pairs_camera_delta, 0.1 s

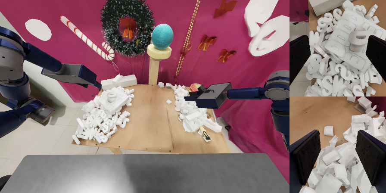R 253 -1 561, -47 4 88, 76 -50 42, 42. L -268 -56 505, 12 22 97, 99 9 -14, 70. Base. Head 0 49. Camera 550, 0 -66 -75

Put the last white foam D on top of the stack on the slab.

done
